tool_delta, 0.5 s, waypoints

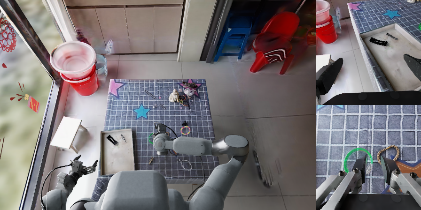R 40 1220 475, 0 88 47, 100 -1 1, 28. L -369 1136 295, 23 57 79, 97 -2 -26, 100. Camera 1291, 2 87 50, 100 -2 0

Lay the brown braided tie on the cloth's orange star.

R499550506495503512501
